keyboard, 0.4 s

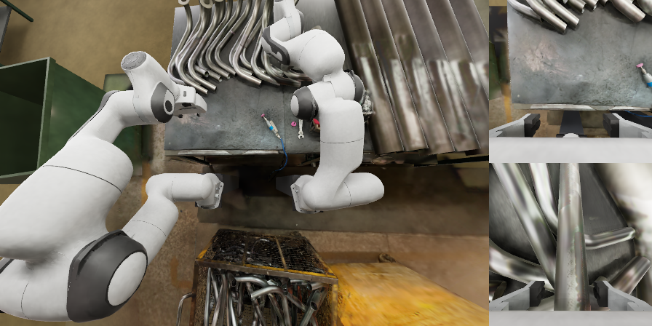R 176 754 711, 23 97 -11, 91 -26 -32, 59. L -309 568 296, 1 100 -3, 100 -1 2, 78. Camera 865, -10 99 12, 100 10 0

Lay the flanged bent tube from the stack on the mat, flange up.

R> d1 f7 j1 x17
